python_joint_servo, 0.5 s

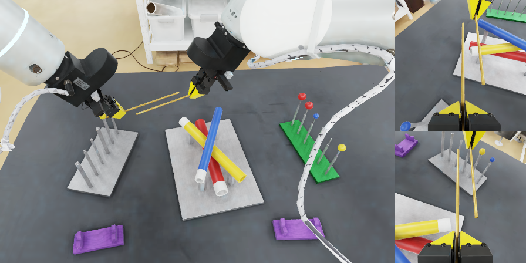R joints 24 -58 2 80 -15 38 -83, 693 22 149, -5 53 -85, 87 44 22, 3. L joints 7 -29 -2 103 31 51 49, 632 196 149, 22 -44 -87, -89 -45 0, 4. Camera 183 23 592, 66 -1 -75, -2 -100 -1
right.servo_j([0.412, -1.011, 0.028, 1.398, -0.266, 0.665, -1.441])
right.gripper.move(0.003)
left.servo_j([0.119, -0.509, -0.033, 1.790, 0.541, 0.889, 0.860])
left.gripper.move(0.004)

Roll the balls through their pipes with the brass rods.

right.servo_j([0.456, -1.155, 0.060, 1.266, -0.276, 0.672, -1.456])
right.gripper.move(0.000)
left.servo_j([0.193, -0.387, -0.017, 1.843, 0.500, 0.891, 0.938])
left.gripper.move(0.000)
